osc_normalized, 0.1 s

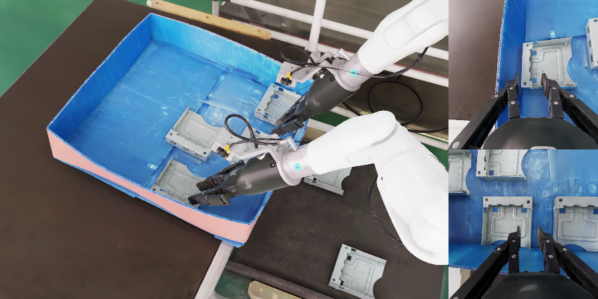R 621 -81 314, 54 8 -84, 2 -100 -9, 28. L 719 168 319, 75 15 -64, 2 -98 -20, 39. Camera 431 698 1239, 24 -57 -79, -92 -39 0

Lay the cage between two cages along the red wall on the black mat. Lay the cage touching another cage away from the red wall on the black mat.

[0.028, 0.000, -0.037, -0.012, -0.007, -0.014, 0.42, 0.048, 0.022, -0.040, -0.004, 0.001, 0.004, 0.20]
